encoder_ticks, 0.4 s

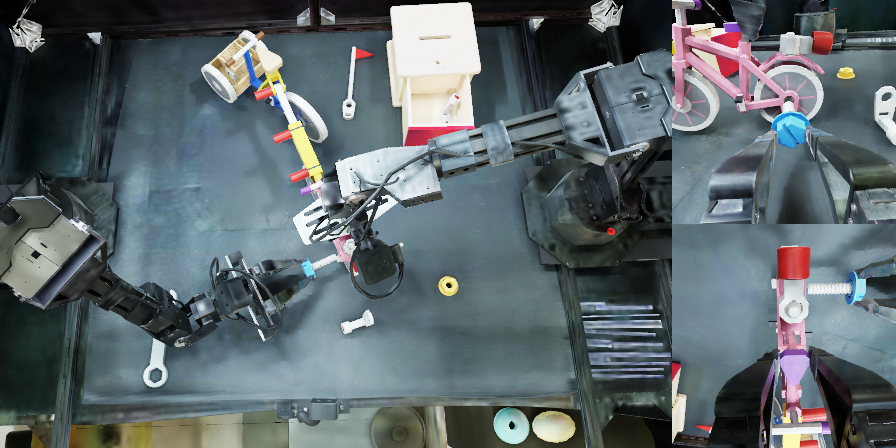R joints 7 14 0 -4 73 -104, -37 -37 124, 6 4 -100, -40 92 1, 23. L joints -38 37 38 -64 -81 18, -96 31 45, 40 -91 -6, -92 -40 -6, 24. Camera -290 -27 914, 30 0 -95, -3 -100 -1
2124,2212,2052,2004,2873,860,23,1617,2465,2484,1324,1132,2249,24

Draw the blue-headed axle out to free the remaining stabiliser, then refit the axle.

2124,2212,2052,2004,2873,860,0,1627,2464,2478,1328,1147,2262,0
